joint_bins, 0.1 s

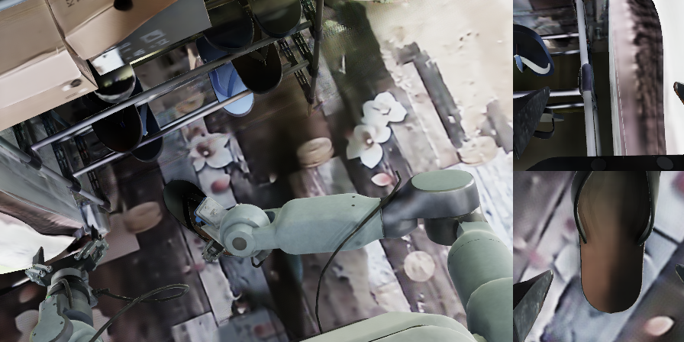R joints -27 76 -57 84 92 -41 51, 328 87 69, 16 16 -97, 60 -80 -3, 101. L joints 39 4 44 -132 90 9 43, 376 360 321, 71 8 -70, -11 99 0, 101. Camera 159 53 1339, 22 -7 -97, -31 -95 0

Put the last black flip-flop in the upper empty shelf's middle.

138 139 116 112 152 129 131 255 128 128 128 128 128 128 128 255
